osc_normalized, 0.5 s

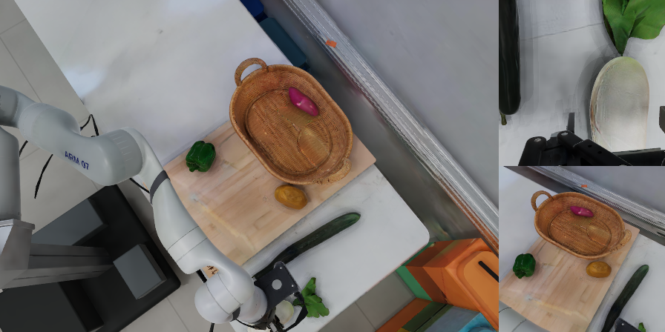R 562 -461 37, 22 -26 -94, 41 -85 33, 81. Camera 531 -313 1102, 4 23 -97, 99 -16 0

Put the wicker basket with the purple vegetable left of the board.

[0.005, 0.002, 0.189, 0.000, 0.000, 0.000, -0.84]
